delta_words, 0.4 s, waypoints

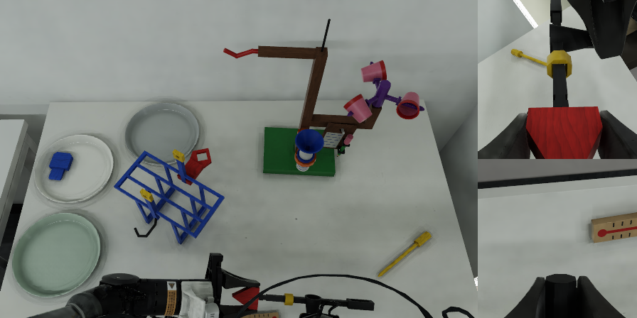R 125 797 118, -9 96 27, -99 -11 5, 16. L 18 767 163, 94 33 8, -10 50 -86, 37. Camera 912, 0 87 50, 100 0 0

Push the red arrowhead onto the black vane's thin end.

R right 0 close 15 L right 8 near 1 tipaway 0 close 11
